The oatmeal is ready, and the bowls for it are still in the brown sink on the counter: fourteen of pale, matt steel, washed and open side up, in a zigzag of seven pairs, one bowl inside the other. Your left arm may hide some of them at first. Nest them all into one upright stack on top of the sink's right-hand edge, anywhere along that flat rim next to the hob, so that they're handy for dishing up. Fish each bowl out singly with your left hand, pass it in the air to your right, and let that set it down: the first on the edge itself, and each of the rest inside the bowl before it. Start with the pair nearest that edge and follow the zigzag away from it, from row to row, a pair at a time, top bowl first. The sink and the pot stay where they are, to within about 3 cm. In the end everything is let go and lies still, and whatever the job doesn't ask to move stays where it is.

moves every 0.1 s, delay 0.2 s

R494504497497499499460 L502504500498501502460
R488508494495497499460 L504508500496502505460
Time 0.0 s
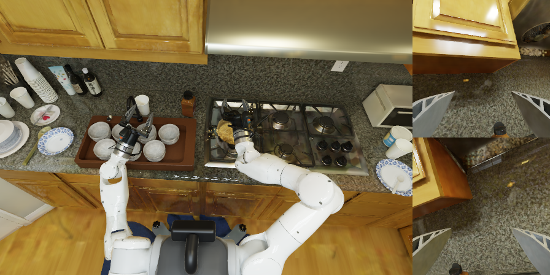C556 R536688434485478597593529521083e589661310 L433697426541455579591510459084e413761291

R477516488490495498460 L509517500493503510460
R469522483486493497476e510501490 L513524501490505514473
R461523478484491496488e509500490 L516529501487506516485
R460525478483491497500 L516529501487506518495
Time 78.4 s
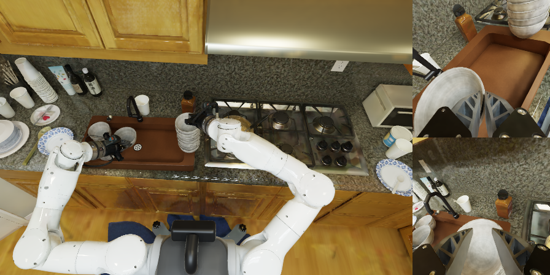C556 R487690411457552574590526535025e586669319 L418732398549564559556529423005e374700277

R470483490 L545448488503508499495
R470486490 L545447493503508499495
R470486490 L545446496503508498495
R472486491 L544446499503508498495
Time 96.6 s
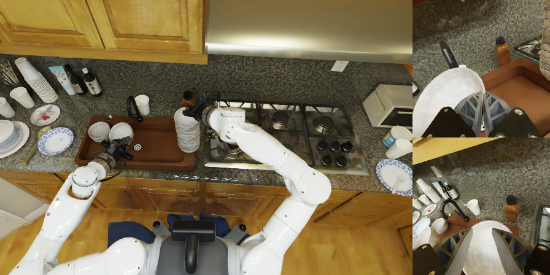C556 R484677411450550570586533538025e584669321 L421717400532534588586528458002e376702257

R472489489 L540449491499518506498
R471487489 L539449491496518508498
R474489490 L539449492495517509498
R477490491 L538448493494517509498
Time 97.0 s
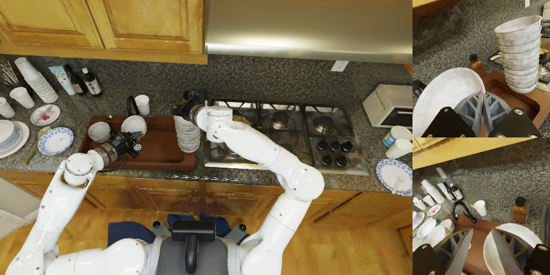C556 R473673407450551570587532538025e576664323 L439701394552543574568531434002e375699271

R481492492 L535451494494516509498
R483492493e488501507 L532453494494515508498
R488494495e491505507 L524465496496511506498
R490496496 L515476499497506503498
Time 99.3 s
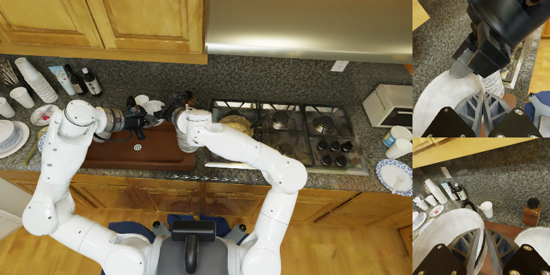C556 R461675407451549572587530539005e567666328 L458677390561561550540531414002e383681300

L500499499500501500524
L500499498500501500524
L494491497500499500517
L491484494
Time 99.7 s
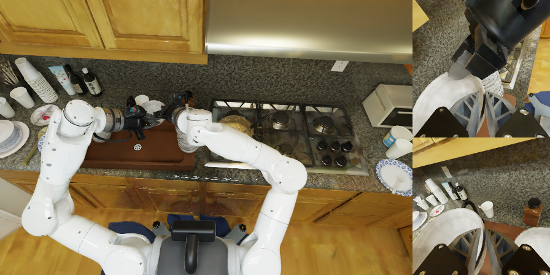C556 R460675407450549571587530540004e567666329 L458677390562561549539531413021e383680299

R507501502 L475483491502497497500e493498480
R513501505 L459487488504495493500e485511469
R526502511499501501497 L443503492506491491500
R535503514 L442516495506491489500
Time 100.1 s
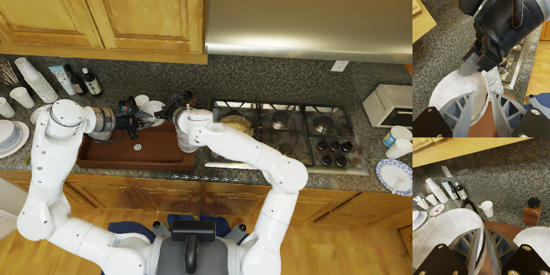C556 R463675408450549571587530540004e570667328 L448670386563556554544531416023e380683293

R545504518 L445530504504490492500
R548505519499500501497 L449538511501489496500
R546506519 L456545517499490499500
R542504518 L458547522498490500500
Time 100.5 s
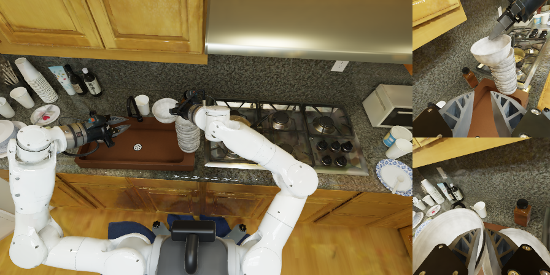C556 R479677413449550570586531540004e579671325 L425679388560545567560531426023e375695279

R531503513 L462550524496490501500
R522502509 L463551526495490502500
R510501504 L464552527495490503500
R504500502 L463552527496490503500
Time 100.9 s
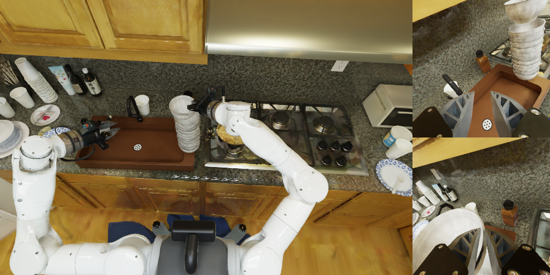C556 R492679418449550570586532540004e586674323 L408697398549547573569530435023e374700274

L464552527496490502500
L464552527495490502500
L465552527495490503500
L464551526495490503500
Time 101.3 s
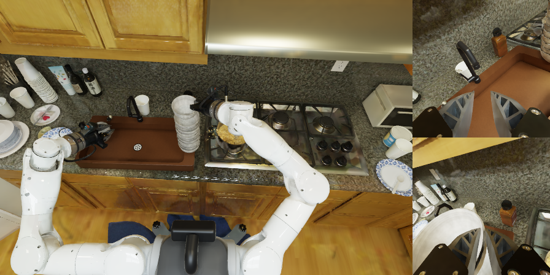C556 R493679419449550570586532539004e587675322 L393717410536552578578530444023e374700276

L464552526495490503500
L464552526495490503500
L465551524495490502500
L466548523496490502500
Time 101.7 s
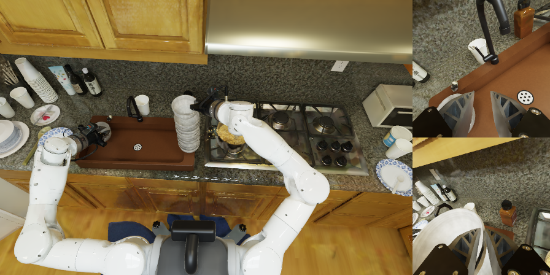C556 R493678419449550570586532539004e587675322 L378736422522557579584531455023e375698283

L474537517497493502500e505507522
Re500495498 L483527510497496502500e504508516
Re500495498 L493512506
L498505502
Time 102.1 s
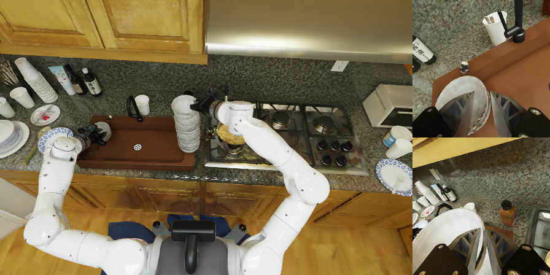C556 R493679419449550570586532540004e587675322 L367750429512561579587531463023e377699291

hold
hold
hold
hold
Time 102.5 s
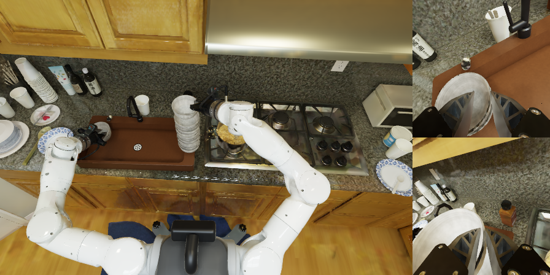C556 R493679419449550570586532539004e587674322 L367751430512561578588531463023e377699292

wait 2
R500506501499500500497 L501504502
R500513501498500500497 L502508503
R500522502497499499497 L503512504
R500526501497499498497 L503515504
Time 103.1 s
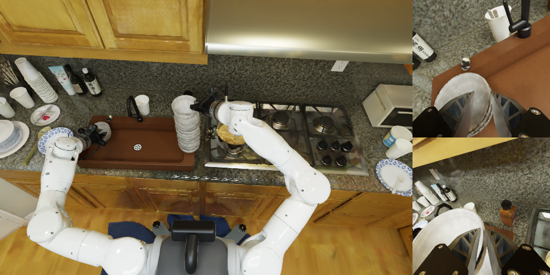C556 R493680419449550570586533539004e587674322 L367752430512561579587531463023e377700293

R500525501 L503515504
R500522501499499498497 L502515504
R499516500 L502511503
R499510499 L501507501
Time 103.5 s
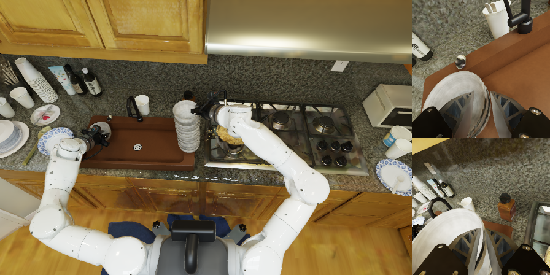C556 R493689420450553568586532539004e588677322 L369758432512561579587531463023e378700295

R499505499500500500523 L500503501500500500476
R500503499500500500523 L500502500500500500476
R500502499500500500516 L500501500500499500488
R499502499
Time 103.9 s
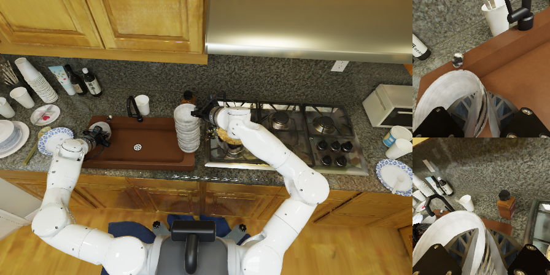C556 R493691420450553568586532539024e588678322 L369759433512561579587531463004e378701296

R499502499
R499502499
hold
R500499499 L500491499
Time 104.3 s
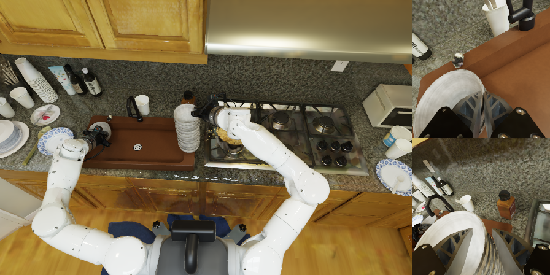C556 R493692420450553568586532539025e588678322 L369759433511561579588531463004e378700295

R501496498 L500482499
R503491496 L503463499500501500496
R504487495 L508450499501503500496
R505484494 L521443493503506500496
R505482494 L532446484502509500496
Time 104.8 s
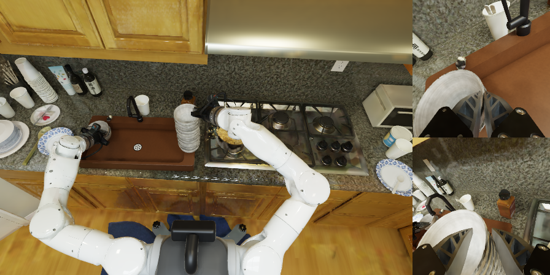C556 R494690418450554568586532539025e589677322 L370748431513563577587530461004e378699294

R500479493 L540447480501511500496
R496476493501500501500e497485495 L541446480502511500496
R488475493502499501500e493484497 L541447480502511500496
R484477494502500501500 L541449479502511500496
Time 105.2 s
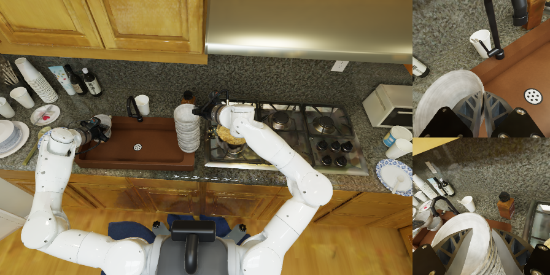C556 R494682415449553568586533539025e588674321 L384729423523563574581530449004e376696289

R480480492502500501500 L543450480502511500496
R479480492 L543452480502511500496
R477481491 L546454480502511500496
R476482490501499501500 L548455480502511500496
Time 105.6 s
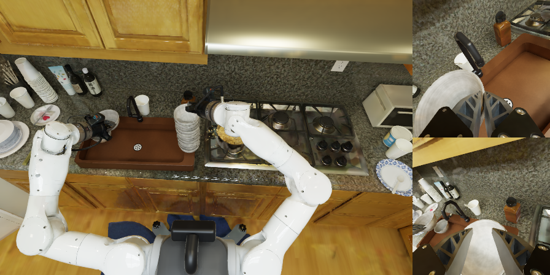C556 R486674412449551569586532540025e584668321 L401711413535562570572530437004e376694287

R475485489 L549458480502511500496e503494511
R475487490 L550459480502511501496e504493514
R474489489 L553462481501511500496
R475489490 L554463481501511500496
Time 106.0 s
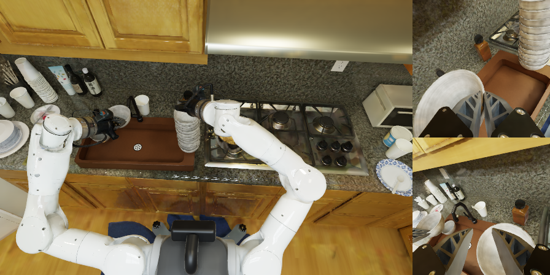C556 R477669409448551569585533541025e578664322 L421695404545562564562530427004e378690291

R478490491 L553464481501510500496
R480491492 L554464480502510500496
R484492493e486501507 L551467481502510501496
R486493494e488504508 L548469482501510501496
